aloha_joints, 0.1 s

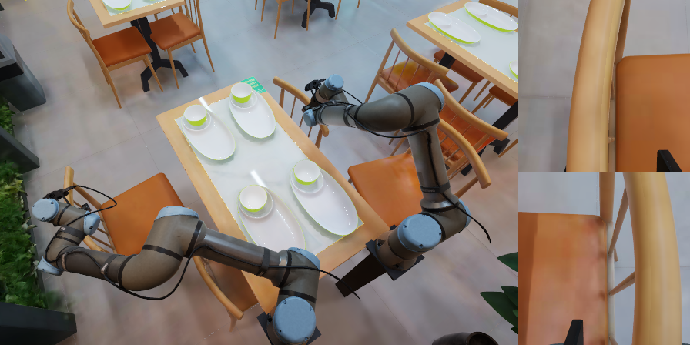R joints -94 -139 -83 -24 93 -4, 801 -430 -31, 42 0 -91, 0 -100 0, 51. L joints -45 -161 -36 -54 76 39, 813 787 -30, 42 3 -91, 6 -100 0, 57. Camera -6 367 1104, 45 -27 -85, -52 -86 0
[-0.780, -2.811, -0.634, -0.944, 1.318, 0.683, 0.65, -1.645, -2.434, -1.446, -0.426, 1.616, -0.071, 0.59]

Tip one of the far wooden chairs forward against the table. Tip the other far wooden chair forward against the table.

[-0.807, -2.844, -0.570, -0.973, 1.309, 0.689, 0.63, -1.645, -2.434, -1.446, -0.426, 1.616, -0.071, 0.12]
